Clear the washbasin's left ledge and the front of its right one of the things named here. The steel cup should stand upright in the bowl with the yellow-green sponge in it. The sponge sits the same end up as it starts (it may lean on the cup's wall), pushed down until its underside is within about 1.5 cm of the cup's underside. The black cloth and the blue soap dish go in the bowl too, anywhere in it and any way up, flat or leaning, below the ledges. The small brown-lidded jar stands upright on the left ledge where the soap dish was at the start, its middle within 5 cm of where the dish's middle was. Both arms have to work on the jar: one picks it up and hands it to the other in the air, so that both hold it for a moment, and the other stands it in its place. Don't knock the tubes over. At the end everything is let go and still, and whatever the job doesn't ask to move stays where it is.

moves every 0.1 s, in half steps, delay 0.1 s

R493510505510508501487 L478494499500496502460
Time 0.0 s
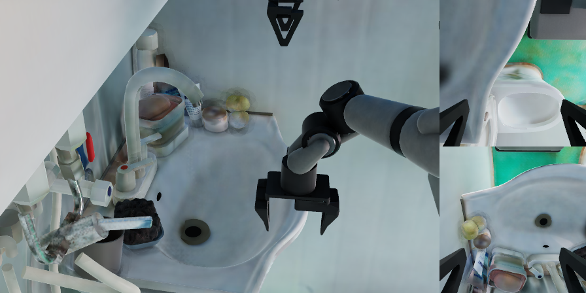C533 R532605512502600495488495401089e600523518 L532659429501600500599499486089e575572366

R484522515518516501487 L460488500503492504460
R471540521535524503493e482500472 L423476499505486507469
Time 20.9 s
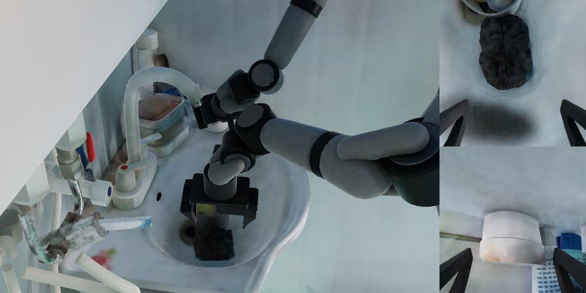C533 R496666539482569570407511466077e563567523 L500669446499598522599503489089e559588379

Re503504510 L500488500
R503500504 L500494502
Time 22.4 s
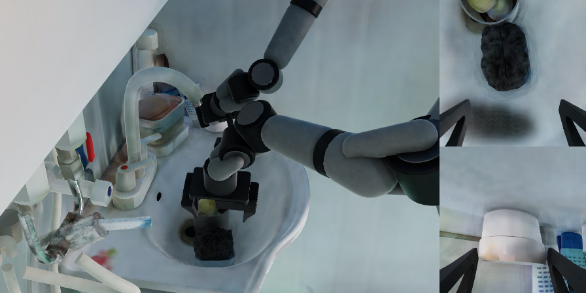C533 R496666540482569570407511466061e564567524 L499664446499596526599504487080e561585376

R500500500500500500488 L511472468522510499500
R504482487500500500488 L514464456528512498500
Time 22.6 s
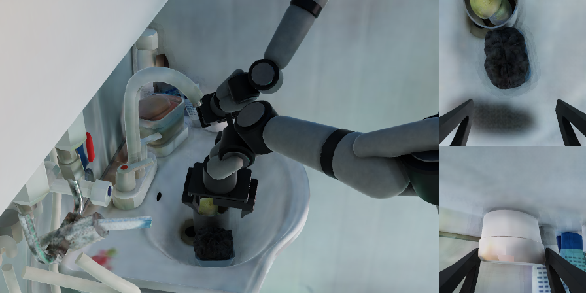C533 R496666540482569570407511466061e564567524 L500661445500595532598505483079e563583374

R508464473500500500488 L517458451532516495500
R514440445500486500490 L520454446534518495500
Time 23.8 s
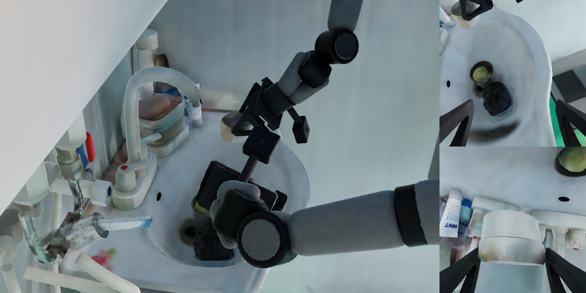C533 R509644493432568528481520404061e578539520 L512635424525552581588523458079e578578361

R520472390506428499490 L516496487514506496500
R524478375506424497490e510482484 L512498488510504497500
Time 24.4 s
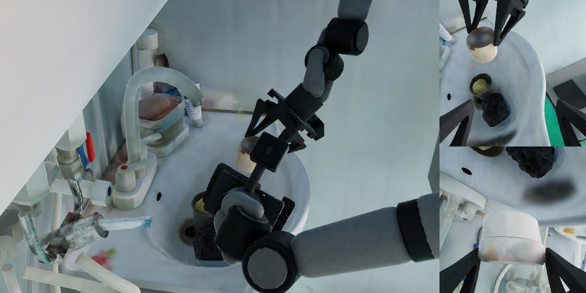C533 R517639456435571473559525423061e581533512 L515633422529544585586527456079e578580361

R516480388504440499490e485504468 L502506498
R517490413504450497490e485508478 L502506498
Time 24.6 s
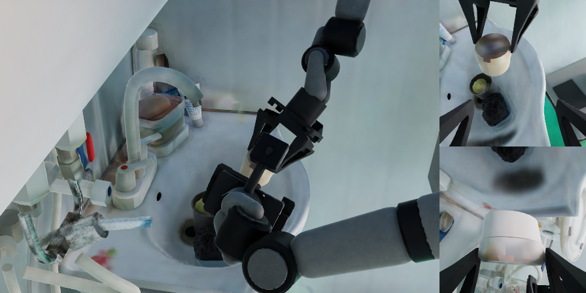C533 R518636447440571464570526434061e580533509 L515633422529544585586527456079e578580361

R515492425502460498490 L502506498
R513498450504472497490 L502504498
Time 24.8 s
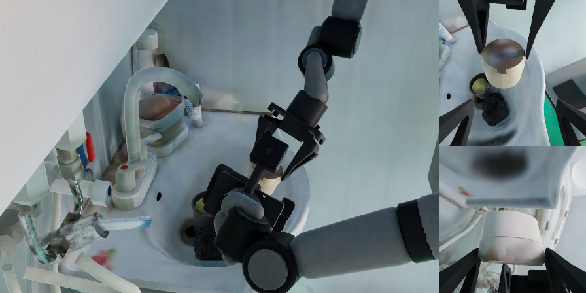C533 R519635438448572455582527449061e578533506 L515633421529544585586526457079e578580361

R509498468502484498490e490508498 Le498500502
R507498477500488498490
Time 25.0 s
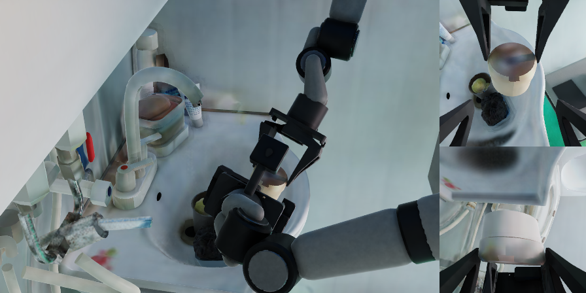C533 R521635434451573452585527455061e577534505 L515634421529544585586527457079e578580361

R502498488500492498490
R499496492
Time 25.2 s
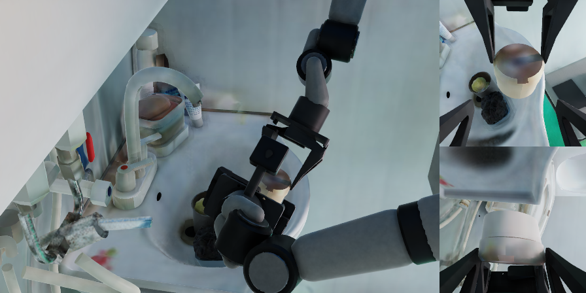C533 R521636433453573451586526456061e576535505 L515634421529544585586526457079e578580361

R499494492
R501496494
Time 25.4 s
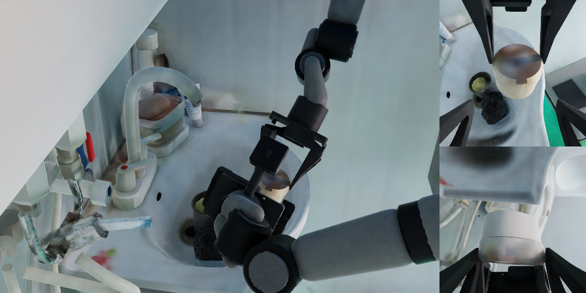C533 R521635433453573451586526456061e576535505 L515634421529544585586526457079e578580361

R501496494
R501496494
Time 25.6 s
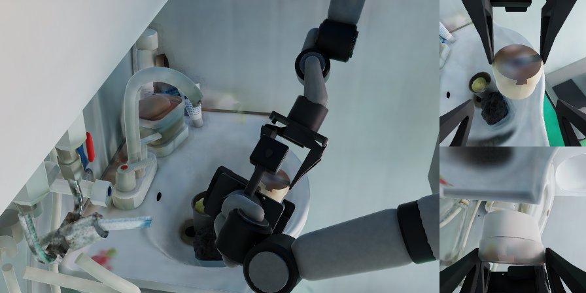C533 R521635433453573451586526457061e576535505 L515634421529544585586526457079e578580361

R499496496
hold
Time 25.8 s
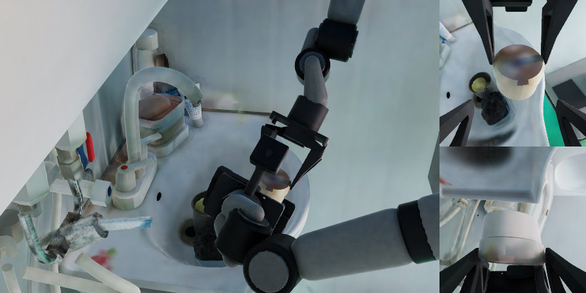C533 R521635433454573450586526457061e576535505 L515634421529544585586526457079e578580361

hold
hold
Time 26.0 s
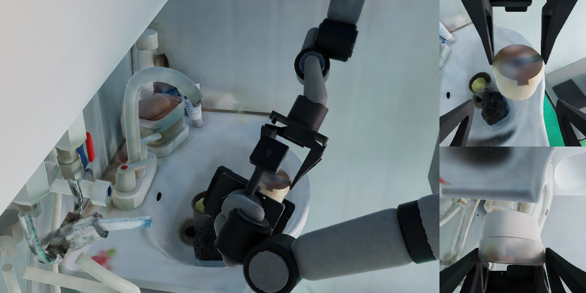C533 R521635433454573450587526457061e576535505 L515634421529544585586526457079e578580361

L509514517501502492500
L515528534501502482500
L521536549502502484500
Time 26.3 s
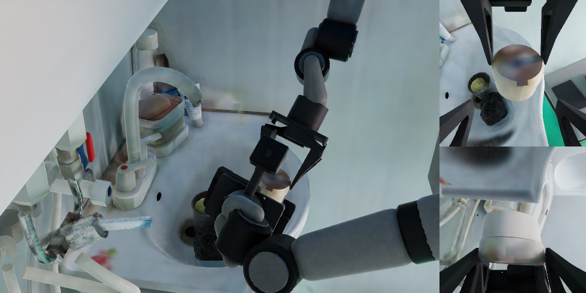C533 R521635433454573450587525457061e576535505 L516636423531543585588522457079e577581361

L524534555501502492500
L519526544
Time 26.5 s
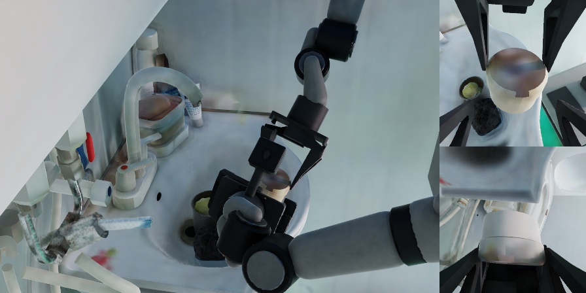C533 R521635433454573450587526457061e576535505 L518638428533541585587520456079e577582362

L515520530
L506512515
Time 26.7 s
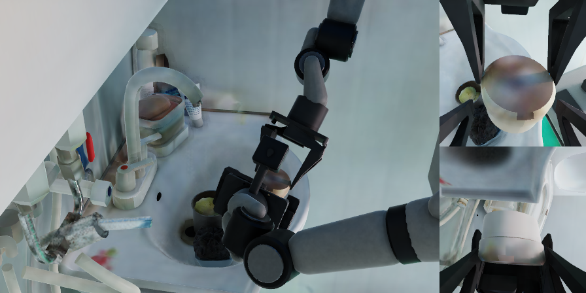C533 R521635433454573450587526457061e576535505 L520640431534541585588520456079e577583362

L503508508
L500508502
